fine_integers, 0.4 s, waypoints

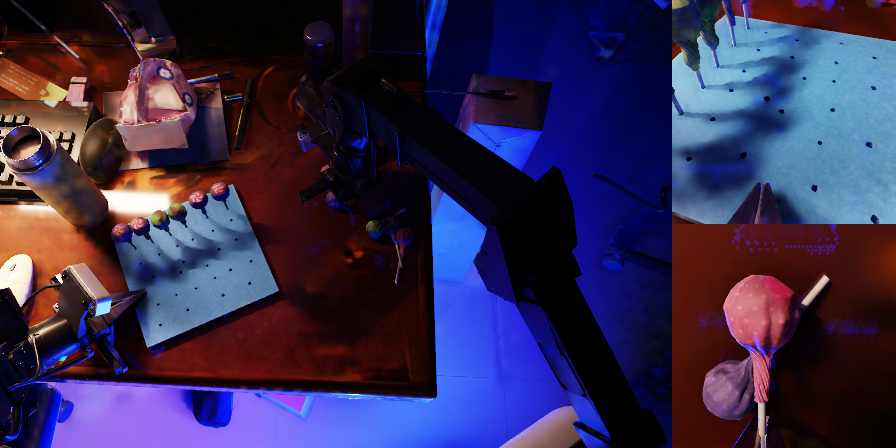R 473 -213 28, -3 5 -100, 4 -100 -5, 3. L 498 123 17, 17 -91 -38, -98 -19 0, 0. Camera 158 -3 766, 36 -21 -91, -51 -86 0
47272,-21300,2780,-30907,-616,488,266,49774,12285,1678,16527,-13615,11104,0

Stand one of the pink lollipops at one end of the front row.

45631,-19968,5755,-30997,-1102,-97,0,49501,12376,1196,16720,-13538,10838,0
